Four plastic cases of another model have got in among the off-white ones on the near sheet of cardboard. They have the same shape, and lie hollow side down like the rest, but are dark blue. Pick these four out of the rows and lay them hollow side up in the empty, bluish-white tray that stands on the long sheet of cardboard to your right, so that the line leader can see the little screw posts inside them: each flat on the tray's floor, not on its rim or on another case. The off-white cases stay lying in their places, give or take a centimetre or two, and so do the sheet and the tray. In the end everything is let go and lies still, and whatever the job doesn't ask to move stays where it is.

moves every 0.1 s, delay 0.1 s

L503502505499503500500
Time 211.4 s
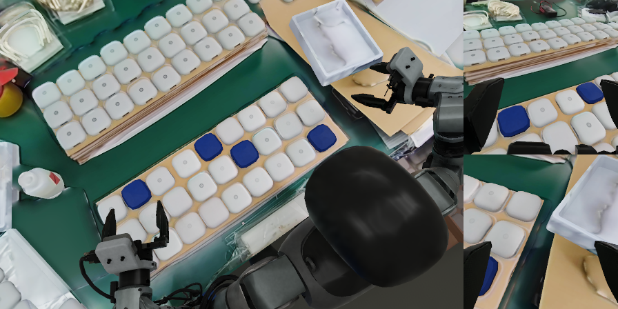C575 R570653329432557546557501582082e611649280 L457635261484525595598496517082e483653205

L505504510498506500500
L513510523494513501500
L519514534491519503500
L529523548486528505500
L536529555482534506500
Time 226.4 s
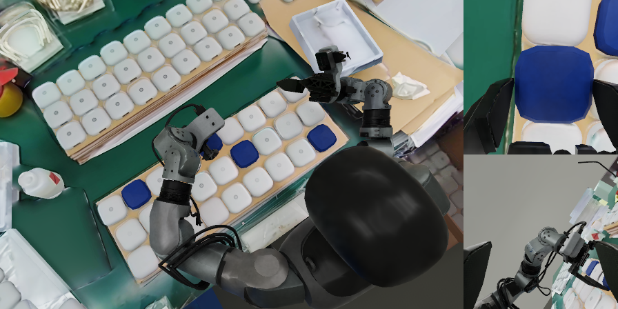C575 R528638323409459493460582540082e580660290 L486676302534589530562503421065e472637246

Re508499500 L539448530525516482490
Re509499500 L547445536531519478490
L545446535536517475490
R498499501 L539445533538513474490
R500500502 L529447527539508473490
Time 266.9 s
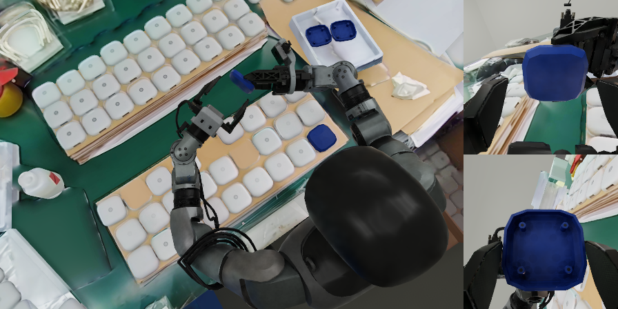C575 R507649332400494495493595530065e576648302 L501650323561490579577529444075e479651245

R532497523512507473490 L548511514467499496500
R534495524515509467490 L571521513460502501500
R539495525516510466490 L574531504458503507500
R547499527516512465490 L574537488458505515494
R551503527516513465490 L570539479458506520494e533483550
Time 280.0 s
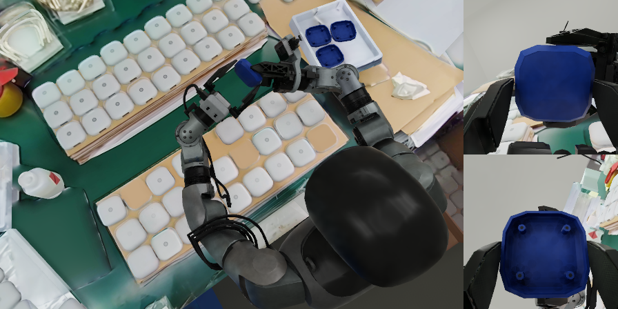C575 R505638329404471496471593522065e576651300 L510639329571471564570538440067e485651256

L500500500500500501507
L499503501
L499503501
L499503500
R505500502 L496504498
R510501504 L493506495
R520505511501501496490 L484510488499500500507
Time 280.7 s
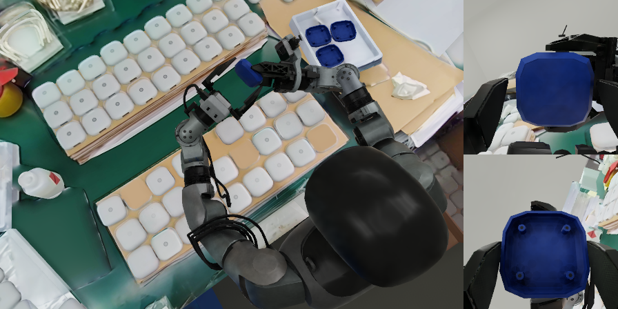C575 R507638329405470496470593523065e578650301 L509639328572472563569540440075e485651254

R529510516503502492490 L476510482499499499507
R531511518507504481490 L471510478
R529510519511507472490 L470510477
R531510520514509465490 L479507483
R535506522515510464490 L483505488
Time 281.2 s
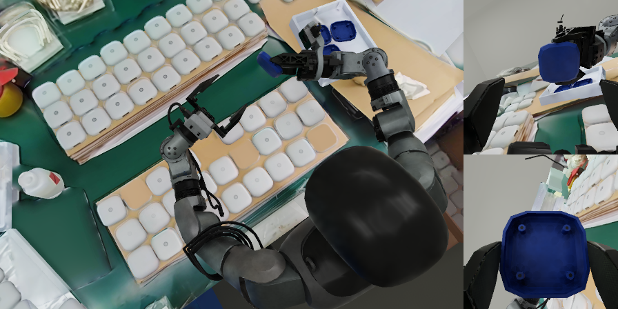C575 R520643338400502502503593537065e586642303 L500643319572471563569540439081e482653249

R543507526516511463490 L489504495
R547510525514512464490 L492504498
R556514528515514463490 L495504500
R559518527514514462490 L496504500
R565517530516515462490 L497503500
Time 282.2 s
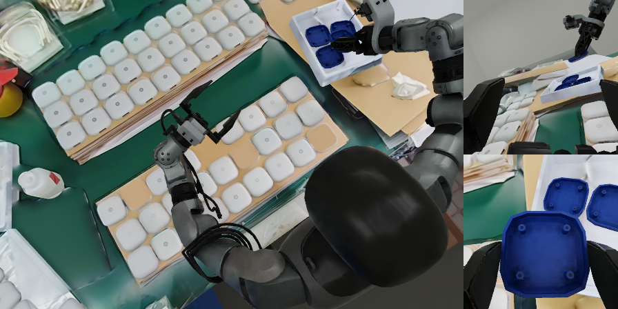C575 R565655359455574551586519548065e602625302 L498644317572471563569540440081e481653248

R536504514510509483490 L498502500
R527500512508507488490
R516496509505504494490
R513498506503504496490
R510499504502503498490
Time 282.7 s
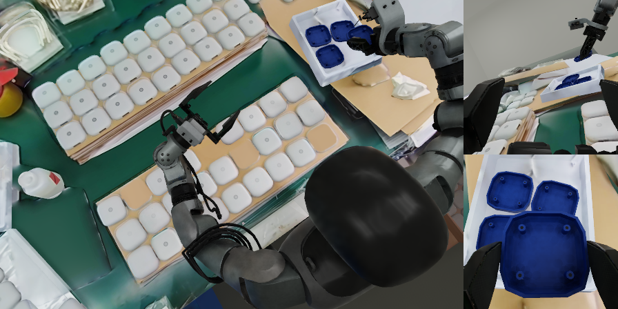C575 R575658363474575561591497542065e604625300 L497644317571471564570539440081e481653248

R508498504502503499490
R507498503
R506497503
R506497503
R506498503
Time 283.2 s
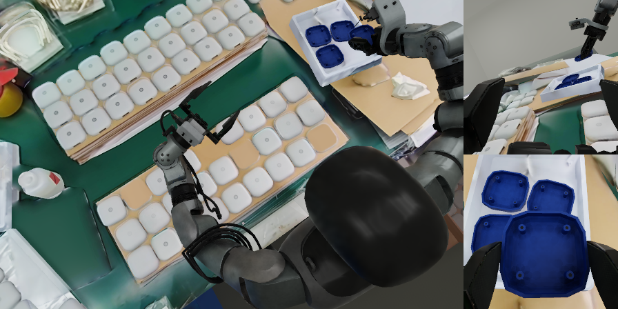C575 R576658364475574562591496541065e605626299 L497644317571471564570539440081e481653248

R506498503
R506498503
R506498503
R506498503
R506498503
R506498503
R508503506
R509509508
R511523510
R511534510499501498490
R510532508
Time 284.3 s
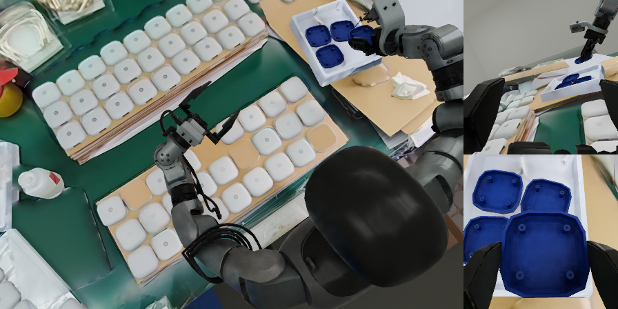C575 R578665366475574562591497540065e604628299 L497644317571471564570539440081e481653248

R509524505
R507517502
R505514500
R504507501
R503503501
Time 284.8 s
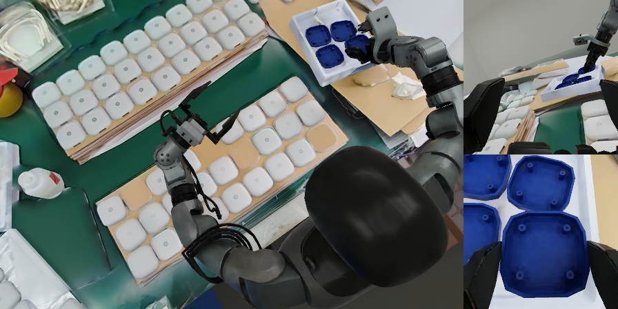C575 R579672367476575562591496540065e604631299 L497644317571471564570539440081e481653248

R503500501501501499514
R503501501
R503500501
R501500501500501500492
R502500501500501500491
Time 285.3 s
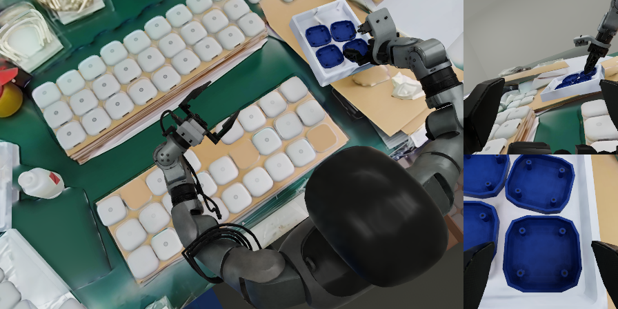C575 R579673367476575562592496540075e604632299 L497644317571471564570539440081e481653248

R502500501500501500494
R503500500
R503500500
R503500500
R503495500
R503490500
R501480500
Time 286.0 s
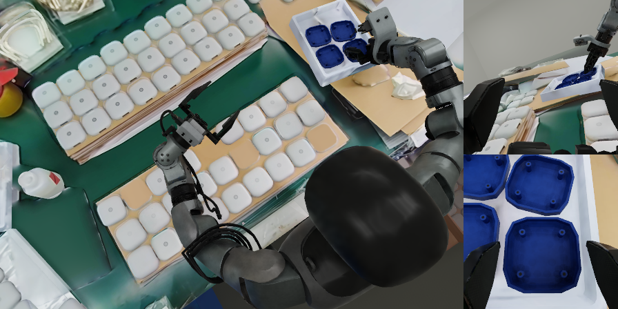C575 R580672367477575562592495539068e604630299 L497644317571471564570539440081e481653248

R498472500
R491462498500500499514
R483457497500501499514
R479460496499501499508
R481467494
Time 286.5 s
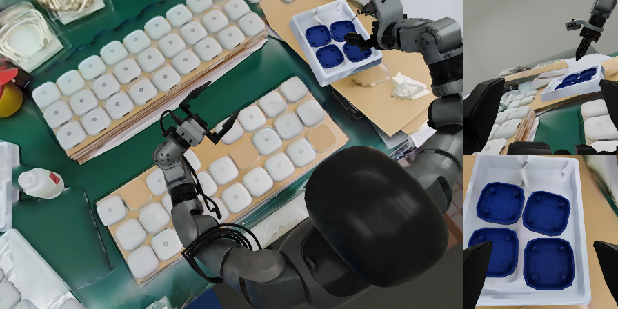C575 R574655368476573564592495540081e602625302 L497644317571471564570539440081e481653248

R488482494497501499500
R493492495497502499500
R499499497
hold
hold
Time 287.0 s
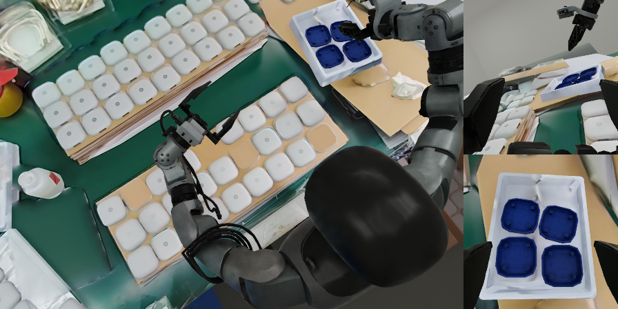C575 R569647366477574564592495539081e597622305 L497644317571471564570539440081e481653248

hold
hold
hold
hold
hold
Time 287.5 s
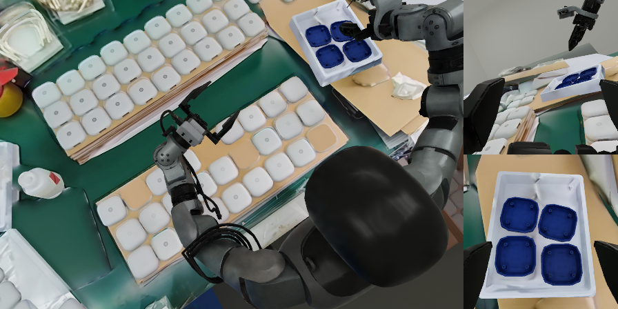C575 R569647366478574564592495538081e597622305 L497644317571471564570539440081e481653248

hold
hold
hold
hold
hold
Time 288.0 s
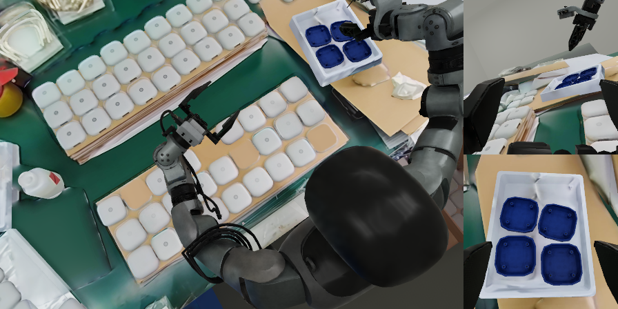C575 R569648366478574564592495538081e597622305 L497644317571471564570539440081e481653248

hold
hold
hold
hold
hold
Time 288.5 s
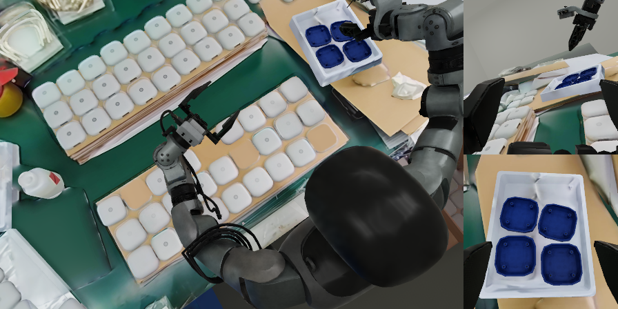C575 R569648366478574564592495538081e597622305 L497644317571471564570539440081e481653248

done
